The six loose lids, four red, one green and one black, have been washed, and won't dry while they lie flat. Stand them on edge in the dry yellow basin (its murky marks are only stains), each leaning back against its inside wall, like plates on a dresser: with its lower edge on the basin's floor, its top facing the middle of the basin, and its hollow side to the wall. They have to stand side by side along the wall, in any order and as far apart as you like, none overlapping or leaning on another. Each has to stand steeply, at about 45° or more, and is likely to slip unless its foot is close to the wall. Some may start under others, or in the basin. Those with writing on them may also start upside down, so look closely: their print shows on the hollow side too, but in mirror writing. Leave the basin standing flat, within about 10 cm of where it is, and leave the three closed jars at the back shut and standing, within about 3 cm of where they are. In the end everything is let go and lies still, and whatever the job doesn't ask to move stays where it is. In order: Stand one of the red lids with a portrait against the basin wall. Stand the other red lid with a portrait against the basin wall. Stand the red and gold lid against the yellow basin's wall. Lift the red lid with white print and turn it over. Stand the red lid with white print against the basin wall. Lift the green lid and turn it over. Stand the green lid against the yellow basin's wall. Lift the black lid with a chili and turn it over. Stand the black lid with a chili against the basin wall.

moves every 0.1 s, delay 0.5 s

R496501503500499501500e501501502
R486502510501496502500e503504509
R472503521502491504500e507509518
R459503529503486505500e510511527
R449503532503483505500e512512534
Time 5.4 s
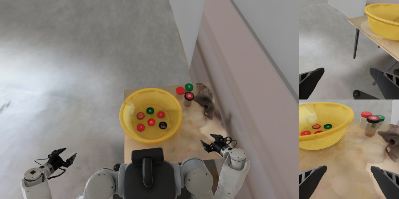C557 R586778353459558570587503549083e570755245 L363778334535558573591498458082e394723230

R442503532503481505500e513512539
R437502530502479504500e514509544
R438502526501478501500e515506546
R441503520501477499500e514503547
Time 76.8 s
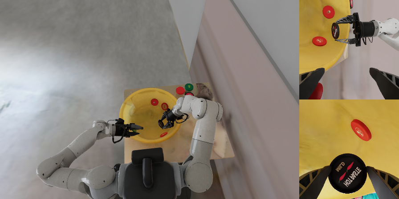C557 R513786382433573487501484401066e568677346 L478761360593534511534406504081e376717291

R509477502497519516490e521507482
R504491500498507506490e508503493
R501498500
hold
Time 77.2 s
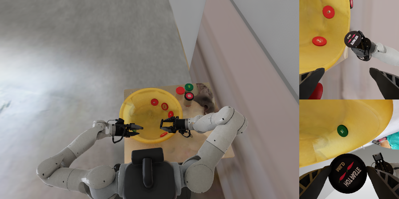C557 R515766378407525528464461416066e589679335 L478761360593534511534406504081e376717291

hold
hold
L506500506e502505506
L523500523501496500500e508515520
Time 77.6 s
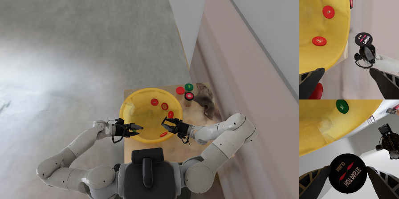C557 R517761378411513543456453423066e596681329 L478761360593534511534406504081e376718292

L542498540501491499500e516525534
L554495544499490499500e525531541
L556493539495490499500e530531541
L548492528493491498500e529525534
L531495515495495499500e520516520
L511499506498498500500e508506508
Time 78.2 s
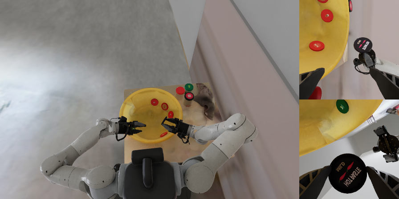C557 R517760378411513543456453423066e596681329 L488761369592534518533406505081e381723299

L501500503
hold
hold
hold
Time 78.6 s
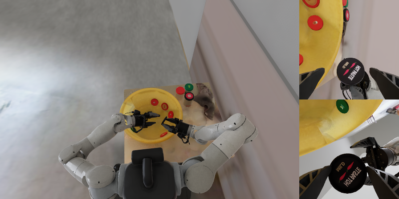C557 R517760378411513543456453423066e596681328 L509758380590534526531406516081e390732311

L508503498e504505502
L525507493e513514506
L530507489e516517506
L516502492e508509503
L503500499
hold
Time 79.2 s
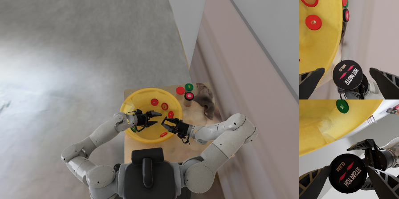C557 R517760378411513543456453423066e596681328 L510759381590534527531406517081e393735313

hold
hold
L500500500500500500493
L500500500500500500493
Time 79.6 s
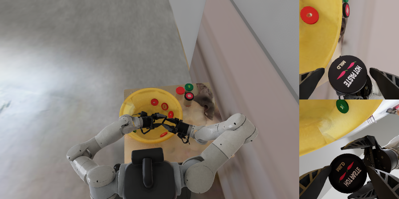C557 R517760378411513543456453423066e596681328 L517761378590534526531406517081e397738314

L500500500500500500486
L500500500500500500486
L500500500500500500486
L500500500500500500486
L500500500500500500486
L500500500500500500493
